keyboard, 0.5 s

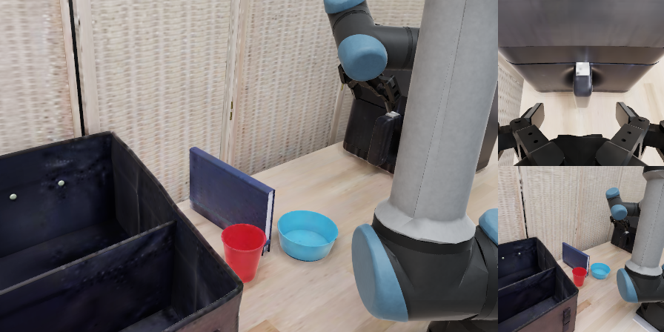R 310 361 1015, 44 82 37, 63 0 -77, 85. Camera 567, 3 47 88, 100 -7 0

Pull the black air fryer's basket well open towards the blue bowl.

> d1 f1
